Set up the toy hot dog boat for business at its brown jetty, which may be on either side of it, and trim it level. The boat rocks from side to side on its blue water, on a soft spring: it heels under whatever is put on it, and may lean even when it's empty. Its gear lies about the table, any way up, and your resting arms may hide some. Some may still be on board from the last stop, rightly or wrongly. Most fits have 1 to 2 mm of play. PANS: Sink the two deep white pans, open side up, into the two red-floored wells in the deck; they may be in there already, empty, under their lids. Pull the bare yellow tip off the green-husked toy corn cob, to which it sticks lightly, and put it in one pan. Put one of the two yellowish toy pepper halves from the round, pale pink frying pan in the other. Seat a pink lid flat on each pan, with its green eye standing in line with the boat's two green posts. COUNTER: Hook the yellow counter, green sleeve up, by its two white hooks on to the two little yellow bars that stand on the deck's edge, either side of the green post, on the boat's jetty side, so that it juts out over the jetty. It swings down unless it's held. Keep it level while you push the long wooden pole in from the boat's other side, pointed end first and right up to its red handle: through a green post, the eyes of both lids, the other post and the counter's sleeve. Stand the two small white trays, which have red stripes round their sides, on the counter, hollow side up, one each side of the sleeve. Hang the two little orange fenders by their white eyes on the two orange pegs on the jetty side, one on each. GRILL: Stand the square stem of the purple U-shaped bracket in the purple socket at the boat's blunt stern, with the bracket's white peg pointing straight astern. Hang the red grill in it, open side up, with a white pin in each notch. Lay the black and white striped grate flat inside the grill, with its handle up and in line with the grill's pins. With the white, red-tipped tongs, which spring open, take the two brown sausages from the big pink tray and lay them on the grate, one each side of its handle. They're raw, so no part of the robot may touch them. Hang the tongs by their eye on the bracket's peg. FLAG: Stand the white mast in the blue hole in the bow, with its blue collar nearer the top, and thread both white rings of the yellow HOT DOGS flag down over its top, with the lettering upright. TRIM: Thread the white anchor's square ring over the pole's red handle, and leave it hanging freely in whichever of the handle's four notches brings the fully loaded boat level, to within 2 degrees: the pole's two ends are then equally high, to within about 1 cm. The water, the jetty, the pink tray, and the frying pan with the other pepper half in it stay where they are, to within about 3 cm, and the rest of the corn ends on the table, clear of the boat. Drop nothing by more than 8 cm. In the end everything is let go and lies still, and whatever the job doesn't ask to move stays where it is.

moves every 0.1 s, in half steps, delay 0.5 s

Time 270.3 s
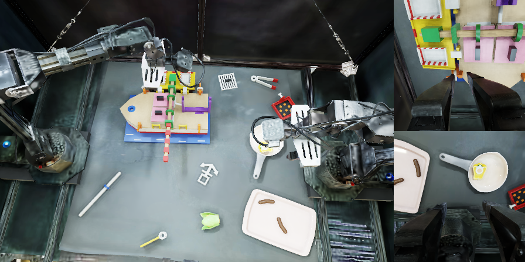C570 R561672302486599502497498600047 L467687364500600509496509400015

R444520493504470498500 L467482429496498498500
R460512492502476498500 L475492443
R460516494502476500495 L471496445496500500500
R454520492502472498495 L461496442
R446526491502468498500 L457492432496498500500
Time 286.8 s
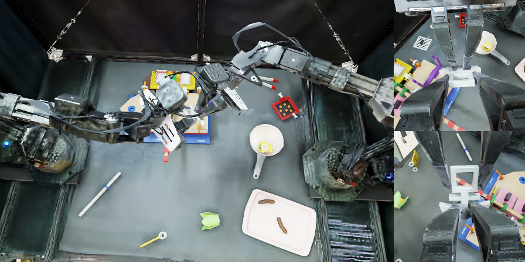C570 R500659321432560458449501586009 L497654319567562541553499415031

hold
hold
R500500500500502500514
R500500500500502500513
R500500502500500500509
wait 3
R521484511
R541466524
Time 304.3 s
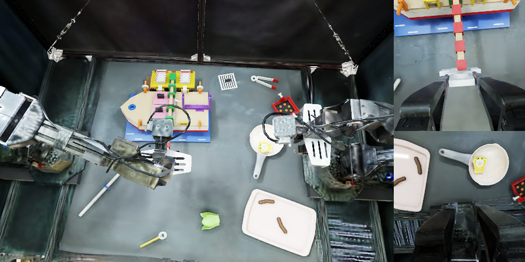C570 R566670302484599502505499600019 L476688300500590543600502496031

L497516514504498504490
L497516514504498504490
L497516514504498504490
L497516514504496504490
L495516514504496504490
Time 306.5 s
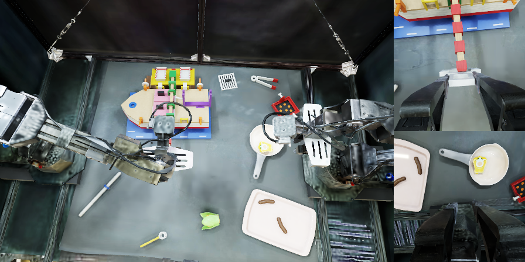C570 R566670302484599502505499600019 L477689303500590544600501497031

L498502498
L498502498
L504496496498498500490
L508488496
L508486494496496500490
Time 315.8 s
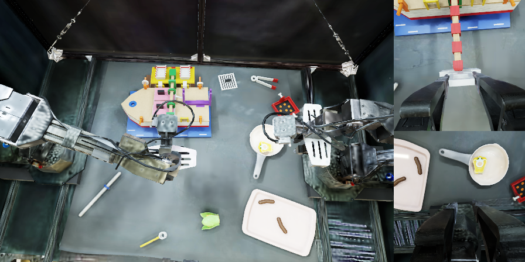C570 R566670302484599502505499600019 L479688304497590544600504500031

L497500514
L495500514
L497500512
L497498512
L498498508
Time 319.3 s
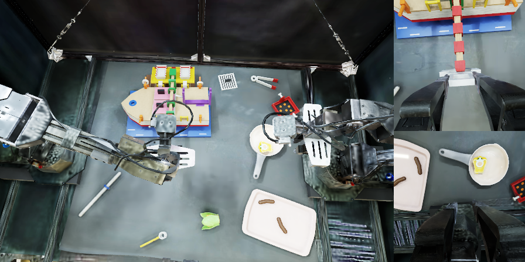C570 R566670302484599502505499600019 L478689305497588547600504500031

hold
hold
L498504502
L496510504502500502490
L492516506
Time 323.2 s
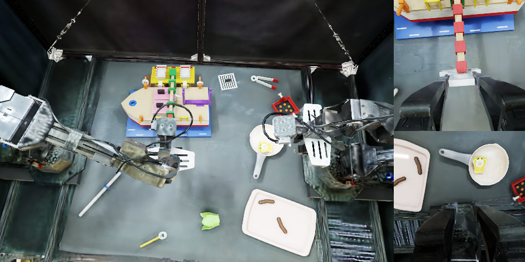C570 R566670302484599502505499600019 L477692305496587549600505499031

L502492496
L500494498
L500496498
L500496500
hold
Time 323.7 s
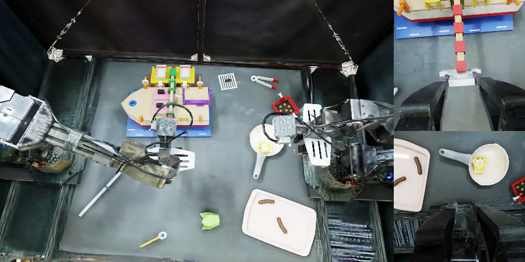C570 R566670302484599502505499600019 L477691304497587549600504499031

hold
hold
hold
hold
L498504504
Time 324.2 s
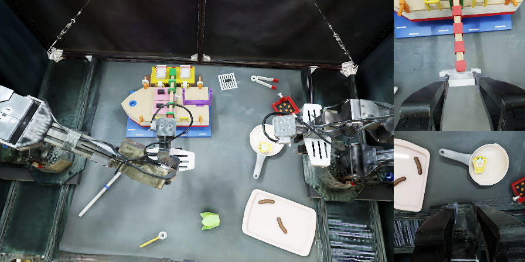C570 R566670302484599502505499600019 L478690304497587548600503499031

L496508510
L495512512502500502490
L495512514
L497508512
L501506512502498500490
L501506512
L499506512
L497506512
L497506512
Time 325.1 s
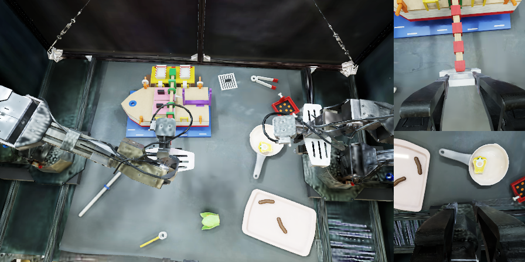C570 R566670302484599502505499600019 L478691304499588548600503498031

L497506512
L496504510
L498504508
L498502504
hold
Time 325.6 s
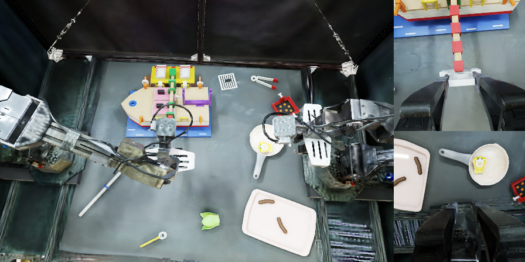C570 R566670302484599502505499600019 L478691304499588548600502498031

hold
L498504508
L499504514500502502490
L499502518
L501500522
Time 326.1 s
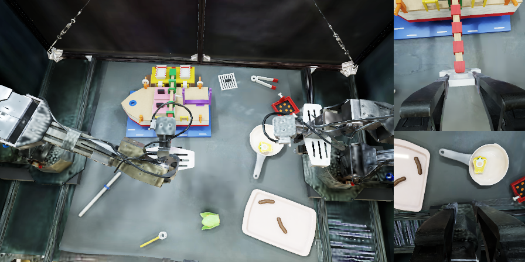C570 R566670302484599502505499600019 L478691305499587549600502499031

L501500526
L499500532
L500500500500500500490
hold
L500500500
hold
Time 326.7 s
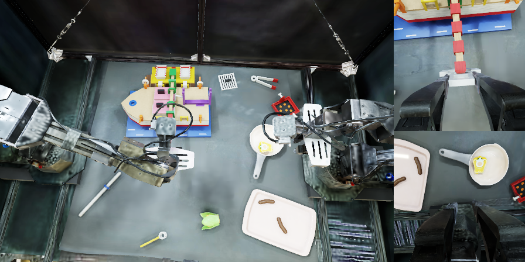C570 R566670302484599502505499600019 L478692305499588548600503497031

L500498496496500500490
L500498492492500500490
L501498486488500501490
L503496482486500499490
L505494476482502497490
L507492474482502495490
L507496474482502497490
L505502474482502497490
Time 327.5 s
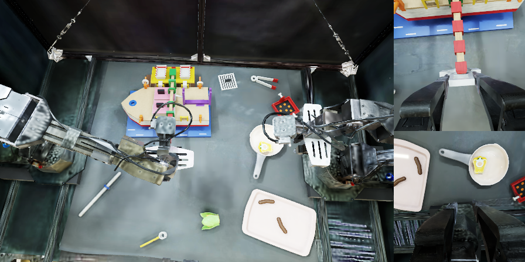C570 R566670302484599502505499600019 L477693305498589546600503498031

L503500478486502499490
L503500480488502499490
L501504478486502499490
L503502480488502497490
L501504482488502499490
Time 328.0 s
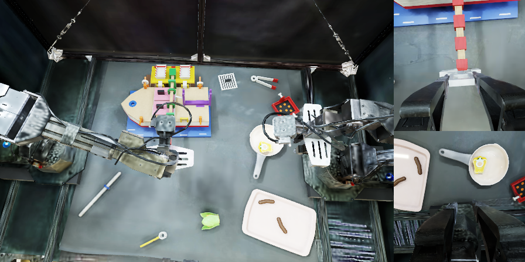C570 R566670302484599502505499600019 L477694302498594535600503499031

L501506480488502499490
L499506482490502498490
L501502486492502498490
L501498488
L502496490
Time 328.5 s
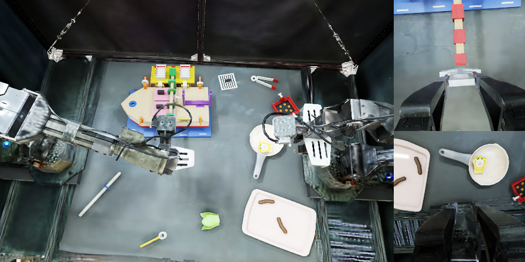C570 R566670302484599502505499600019 L478696300498596528600502500031

L500494490
L502494490
L502496490
L502498492
L500498494
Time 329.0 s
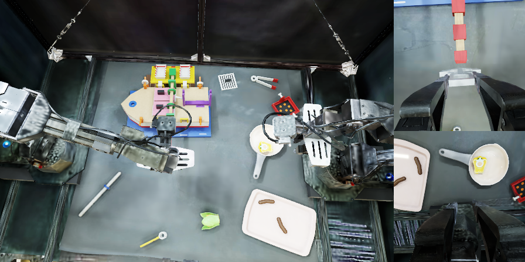C570 R566670302484599502505499600019 L478697299498597524600502501031

L502498496
hold
hold
hold
L500498504
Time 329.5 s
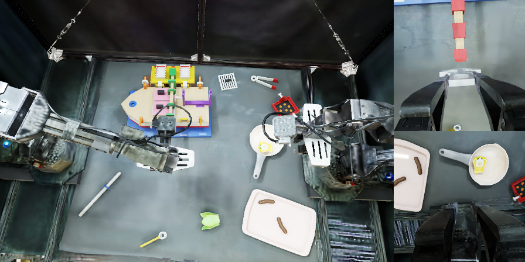C570 R566670302484599502505499600019 L478697298498597523600502500031

L502498510
L501498512
L501500514
L501500520502498498490
L501502522
L497504522
L497504518
L497504516
L499502512
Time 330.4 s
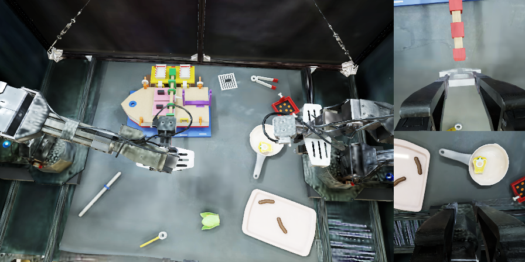C570 R566670302484599502505499600019 L478696298499597523600501498031

L499502512
L499502512
L498502510
L496502510
L496502506
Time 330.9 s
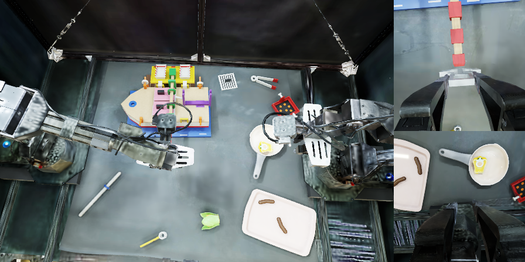C570 R566670302484599502505499600019 L478696300500597523600500498031

L498502504
hold
hold
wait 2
L500498502496500500490
L500498504494500502490
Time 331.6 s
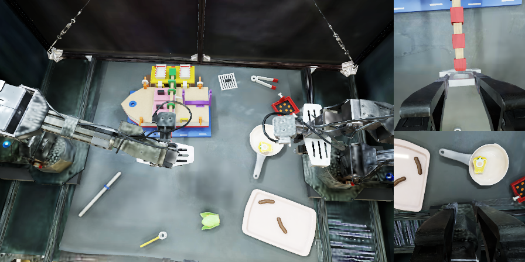C570 R566670302484599502505499600019 L478697301499597523600501499031

L500498510
L501498514
L503498514
L502498506
L500500508
L500500510
L501502514
L501502514
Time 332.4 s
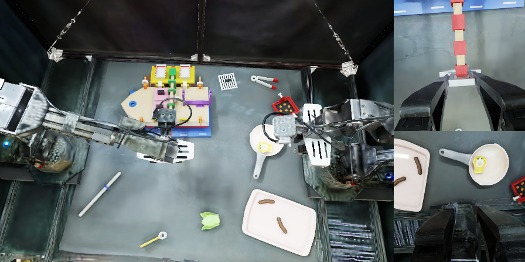C570 R566670302484599502505499600019 L478697304498598521600502499031

L501502514
L501502514
L501502514
L501502514
L499500516
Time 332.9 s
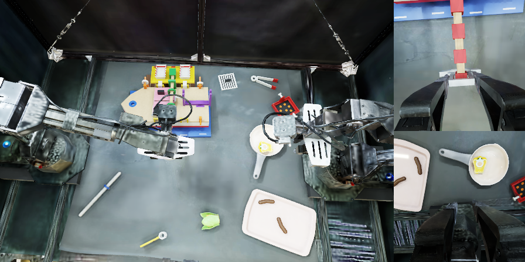C570 R566670302484599502505499600019 L478697306498598521600502499031

L501502516
L501502516
L501502514
L501502514
L499502514
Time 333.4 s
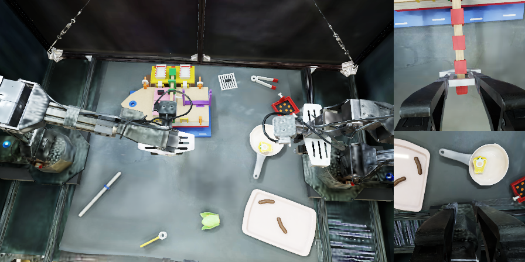C570 R566670302484599502505499600019 L478697310498598521600502499031

L501502514
L501502514
L501502516
L501502514
L501502516
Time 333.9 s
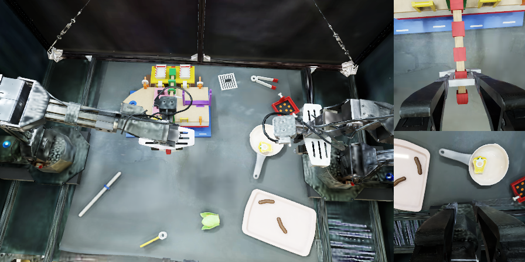C570 R566670302484599502505499600019 L478698313498598521600502499031

L501502516
L501502516
L501502514
L501504516
L501504514
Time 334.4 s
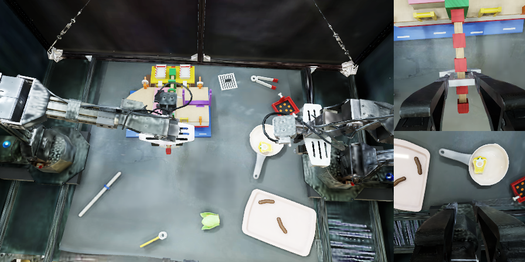C570 R566670302484599502505499600019 L478698317498598521600502499031

L501504514
L501504514
L501502516
L499504516
L501506514
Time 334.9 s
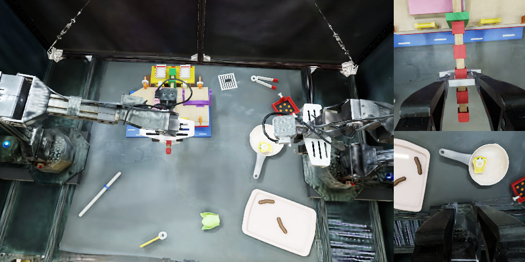C570 R566670302484599502505499600019 L478698320498598521600502499031

L501508514
L501508516
L501510516
L499510516
L501508516
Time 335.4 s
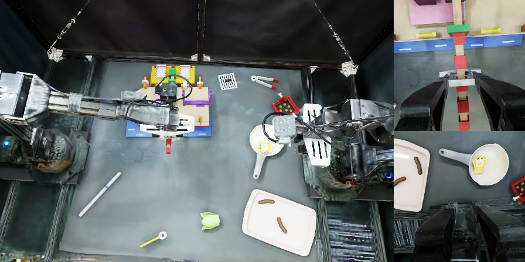C570 R566670302484599502505499600019 L478699323498598521600502499031

L499510516
L501510514
L501508514
L501506516
L501506516
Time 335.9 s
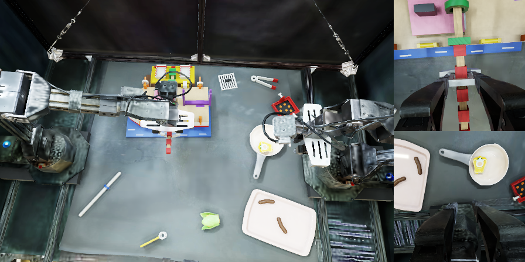C570 R566670302484599502505499600019 L478699327499598521600501499031

L503504516
L504504510
L504504506
L506504502
L506504502
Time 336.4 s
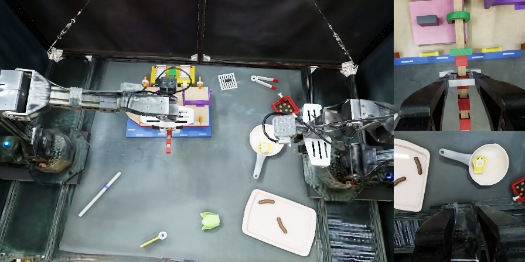C570 R566670302484599502505499600019 L477699330499598521600501499031

L506504502
L502504500
hold
hold
hold
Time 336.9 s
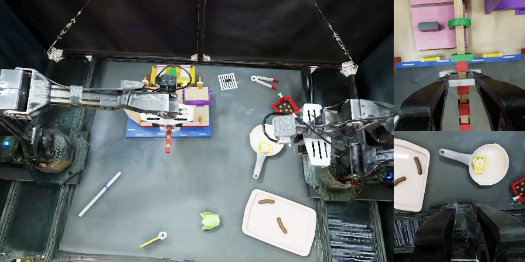C570 R566670302484599502505499600019 L477700332499598521600502499031

hold
L500502494
L497504488500502500490
L499506488
L497510488
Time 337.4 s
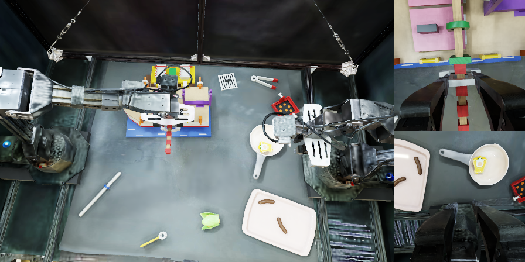C570 R566670302484599502505499600019 L478700332498598521600502499031

L495514486502502502490
L495516484504500502490
L495518486510500502490
L498516490516500501490
L497516488518500501490
L495518484516500501490
L495516484512502501490
L495512486508502502490
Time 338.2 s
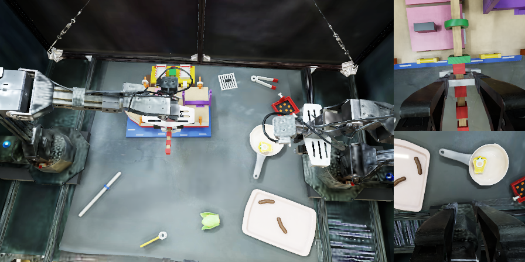C570 R566670302484599502505499600019 L478701331499597523600501499031

L494510490
L494506492
L494506492
L494506492
L494506492
